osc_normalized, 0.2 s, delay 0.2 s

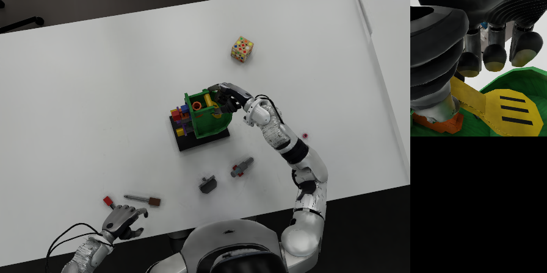R 385 -16 188, -12 82 -55, -99 -15 0, 21, tips -7 -81 132, -9 -116 132, 2 -77 89, 16 -82 84, 33 -86 75. L 107 224 64, -28 -49 -83, 92 -39 -8, 28, tips -5 76 134, -7 117 133, 3 80 84, 18 83 80, 32 84 73. Camera 136 38 864, 24 -4 -97, -17 -99 0

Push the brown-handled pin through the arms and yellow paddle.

[0.000, 0.000, 0.000, 0.000, 0.000, 0.000, 0.89, 0.000, 0.000, 0.000, 0.000, 0.000, 0.000, 0.000, 0.000, 0.000, 0.000, 0.000, 0.000, 0.000, 0.000, 0.000, 0.070, -0.039, -0.034, 0.183, -0.094, 0.022, 0.24, 0.000, 0.000, 0.000, 0.000, 0.000, 0.000, 0.000, 0.000, 0.000, 0.000, 0.000, 0.000, 0.000, 0.000, 0.000]
